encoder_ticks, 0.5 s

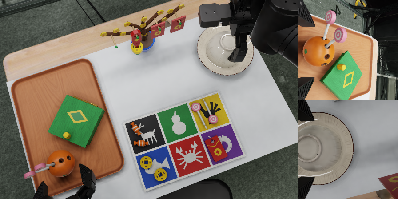R joints -59 -32 73 -70 15 33 76, 547 -205 60, 0 0 -100, 100 8 0, 108. L joints 68 23 -12 -134 25 -4 44, 169 274 60, 67 31 -67, 42 -91 0, 100. Camera 150 39 877, 26 0 -96, -1 -100 0
1371,1683,2883,1250,2218,2422,2917,108,2825,2310,1913,528,2336,2007,2552,100

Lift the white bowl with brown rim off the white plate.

1388,1701,2884,1289,2218,2401,2891,108,2773,2310,1929,563,2368,2029,2539,100
